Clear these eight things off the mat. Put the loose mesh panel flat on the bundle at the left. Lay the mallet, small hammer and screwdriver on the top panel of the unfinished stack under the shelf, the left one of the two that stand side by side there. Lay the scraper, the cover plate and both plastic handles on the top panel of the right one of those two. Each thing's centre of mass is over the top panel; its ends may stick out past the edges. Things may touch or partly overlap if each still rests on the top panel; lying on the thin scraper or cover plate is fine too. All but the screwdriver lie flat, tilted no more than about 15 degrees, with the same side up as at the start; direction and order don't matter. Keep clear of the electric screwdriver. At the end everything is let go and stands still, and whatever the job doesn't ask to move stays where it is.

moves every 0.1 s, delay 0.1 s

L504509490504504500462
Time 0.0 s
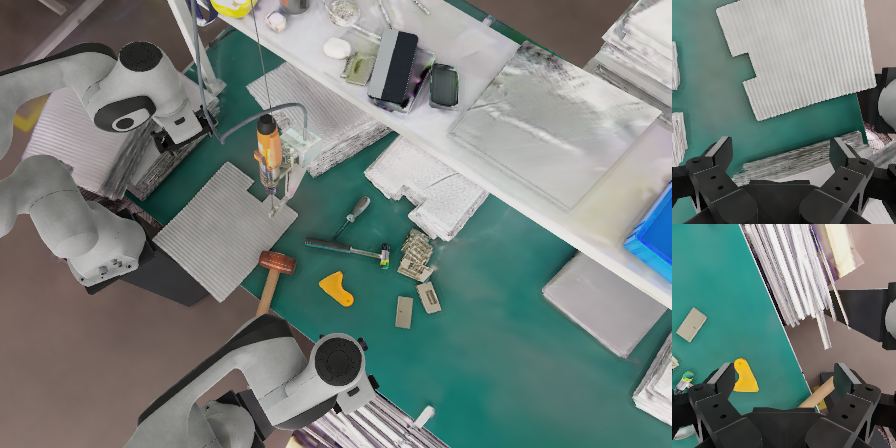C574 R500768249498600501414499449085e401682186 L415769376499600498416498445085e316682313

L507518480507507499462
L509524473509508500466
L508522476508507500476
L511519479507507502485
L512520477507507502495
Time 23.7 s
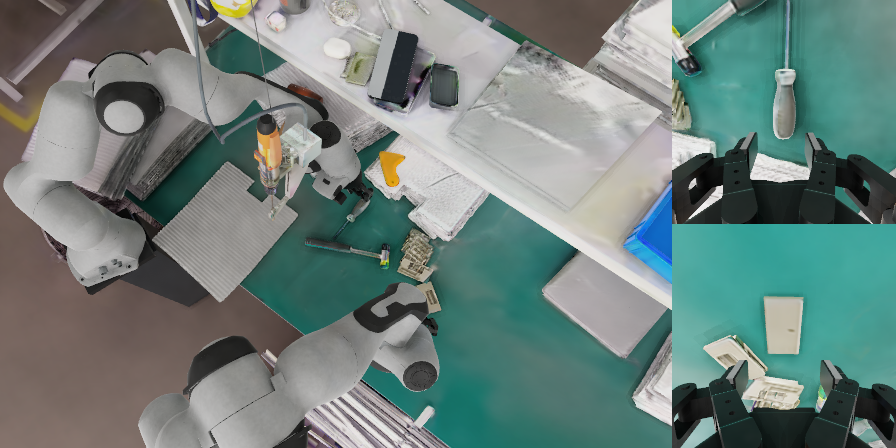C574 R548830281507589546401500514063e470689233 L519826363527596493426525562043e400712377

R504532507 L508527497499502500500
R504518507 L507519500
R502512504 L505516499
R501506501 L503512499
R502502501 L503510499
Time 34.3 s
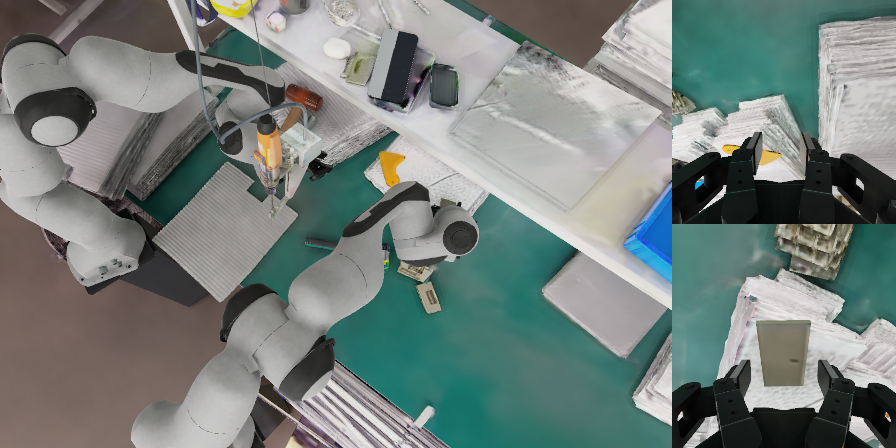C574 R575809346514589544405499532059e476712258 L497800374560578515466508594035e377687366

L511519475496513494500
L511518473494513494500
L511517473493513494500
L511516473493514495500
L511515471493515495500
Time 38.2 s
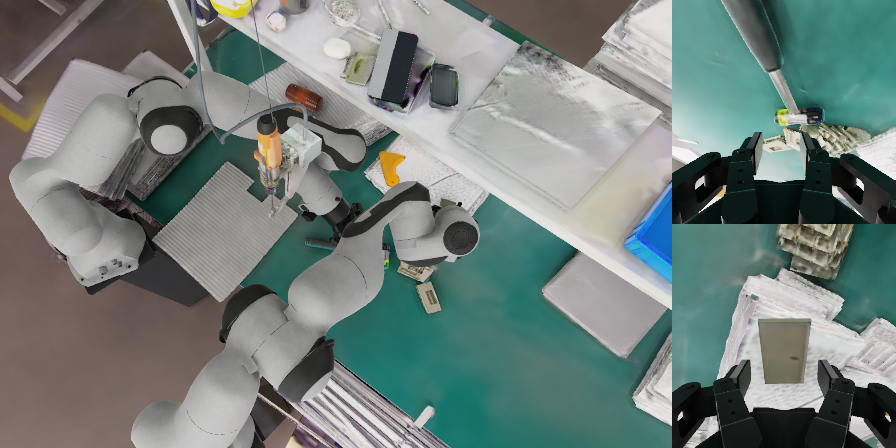C574 R575804344514588545405500530059e476709255 L522826327557568453550517585035e413731374

R495493467502491501500 L509527491
R497513467503490501500 L508519495
R496516471503490501500 L507515496
R496514474504490501500 L505511497
R497514472504490501500 L505509498
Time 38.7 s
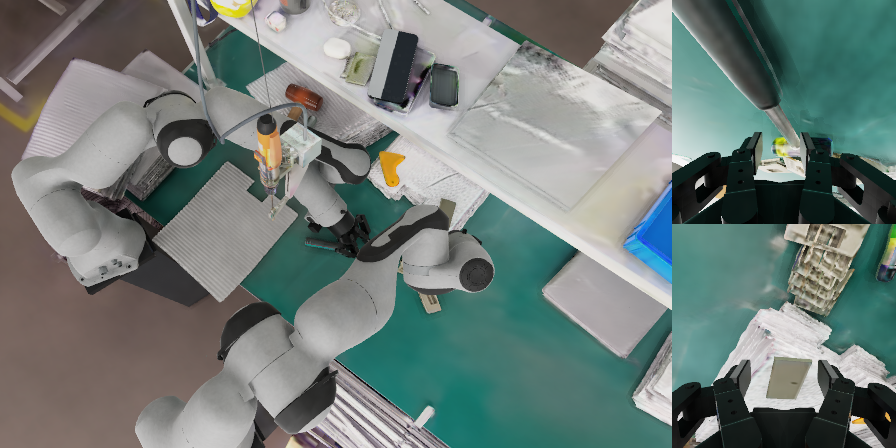C574 R573807328503586550401497512059e479703246 L525837324557568453550517585035e417740372

R496513470504490501500 L503504499
R495511470503490501500
R494507470504491500500 L500499500500501499466
R494506469504491500500 L500499501500501499466
R494505468504491500500 L501499501500500499469
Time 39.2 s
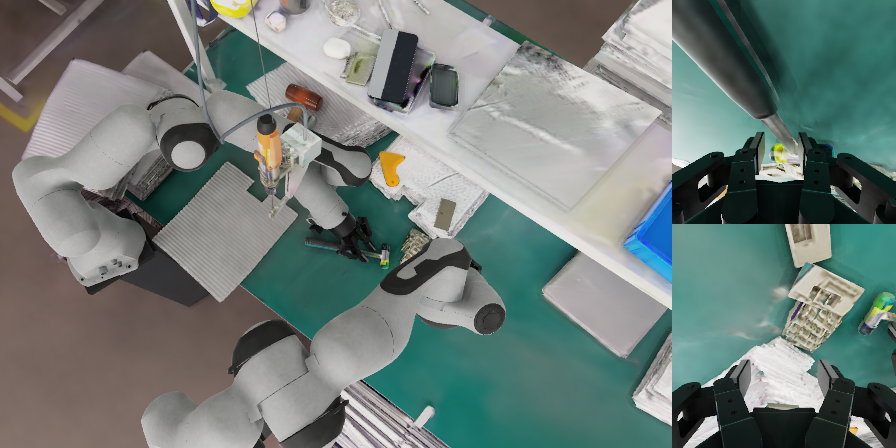C574 R571813312493583556400496493059e483701238 L525838324557568453551516585021e417742372

R495505468504490500500 L500499499500500500479
R495505468505490499500 L500500498500500500484
R495506468505491500500 L500500499500500500485
R494508471504492500500 L500493500500500500485
R495508478504492500500 L500488500
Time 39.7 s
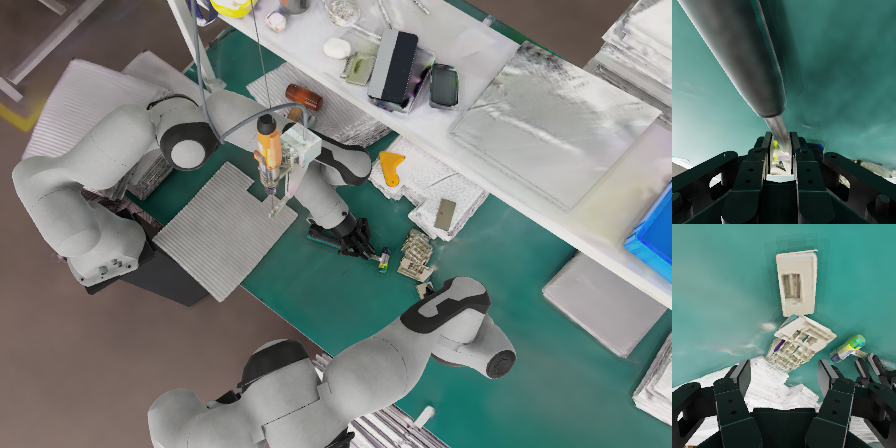C574 R569816295483578560403498476059e486700230 L525838323557567453551516585014e417742372

R496509484503494499500 L500485501
R498509491502496500500 L500485502500500500487
R498509496 L499487501500500500487
R498507499500499500500 L500488501500500500487
R499506499500499499500 L500489501
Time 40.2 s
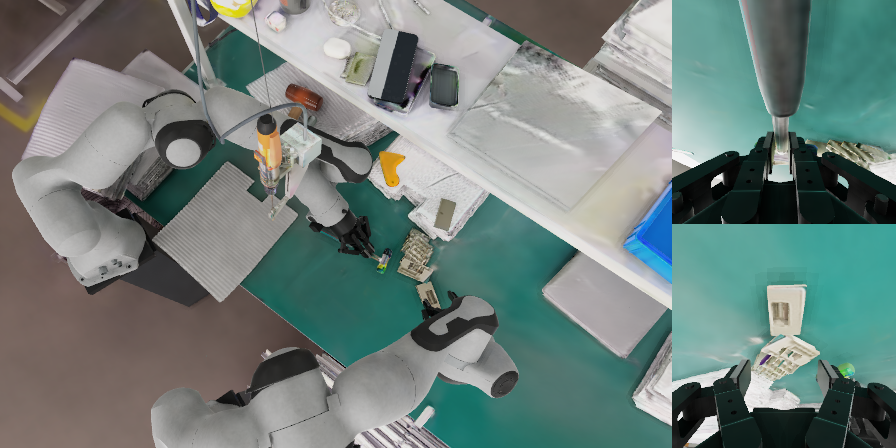C574 R568820290479576561405499469059e488701227 L525831323557567453551516585013e416737371

R499505498 L500490501
R499506498501499500500 L499491501
R499507498 L500491501
R500506498 L500491501
R500503499 L500494500
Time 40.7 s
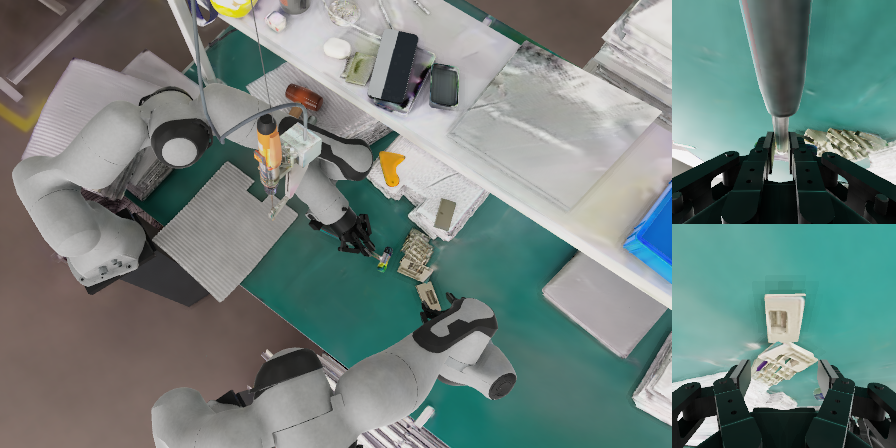C574 R567823289479576562405500467059e489702227 L526828324557567453551516585013e416734371

L500496500
L500498501
L500498502
L500497501
L500497501
L500498501
hold
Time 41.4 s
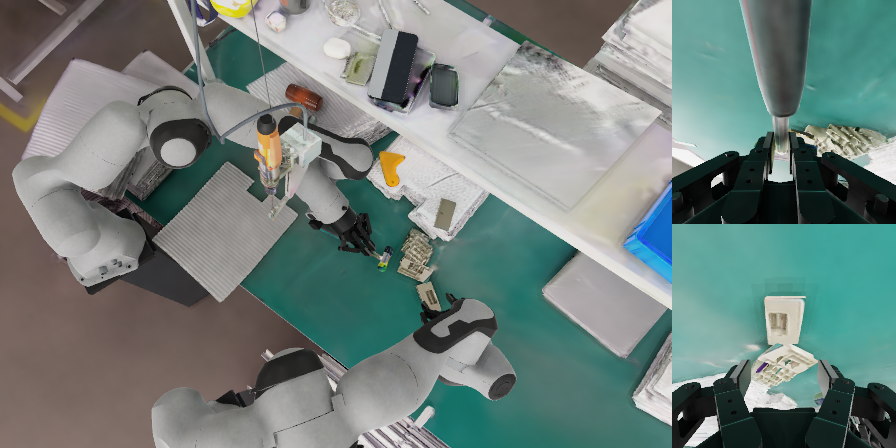C574 R567823289479576562405500468059e490703227 L525827324557567453551516585013e414732372

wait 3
R499508503 L497489510499496498490
R498516505 L494478520499493496490
R498522507 L490471528499492494490
R498524509 L488476528499491494490
R498525510500501500500 L491481523499491494490
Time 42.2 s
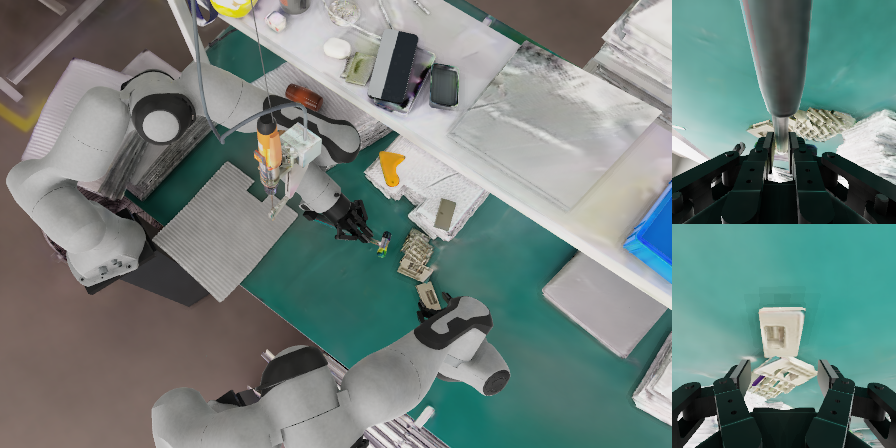C574 R566831291479576562405500468059e492706229 L523817334566562459542515590013e404728383

R498523509 L490482522499491494490
R499518507 L490479525499491493490
R501506504501500500460 L490478527500490493490
R502501501501500500460 L489479526499490494490
R501499500500500500460 L491479525499490495490
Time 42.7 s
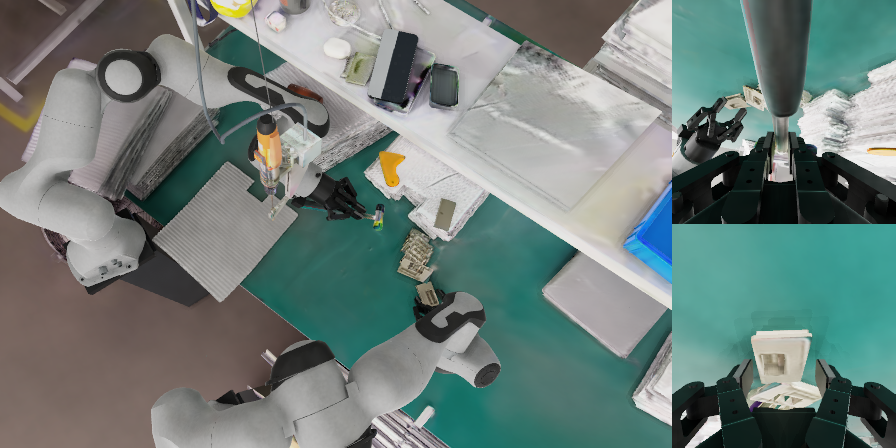C574 R565838294479576562405499469046e495711231 L518807348579555471527513596013e385729400

R500499500500500500460 L492478525499490494490
R500499501500500500464 L491478526500489494490
R500499500500500500468 L489478526499489494490
R500491500500500500468 L489478526499489495490e462515516
R500484500500500500468 L490477526499489495490e464516514
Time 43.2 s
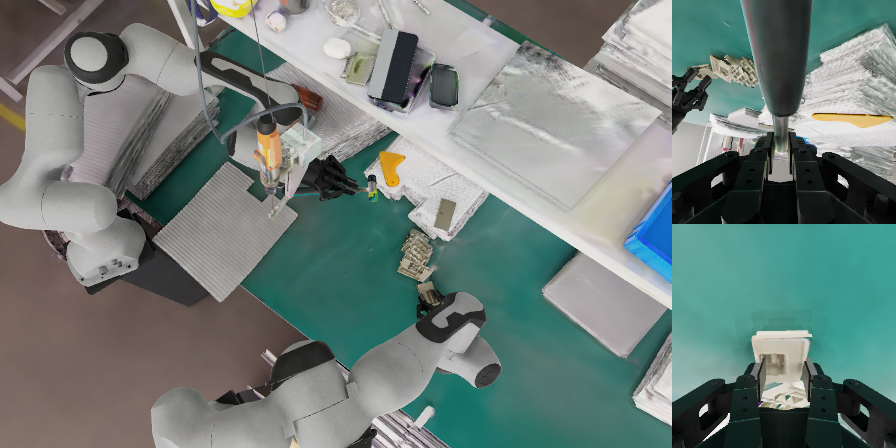C574 R565838294479575562405500469032e494709230 L513796362587547486509514599013e367732408

R499471499 L489478526500488496490
R498466498 L488478525500489496490
R498479499 L489475524500488496490
R499495499 L490475525499488497490e472507504
R499507498 L488477526499488498490e472507503
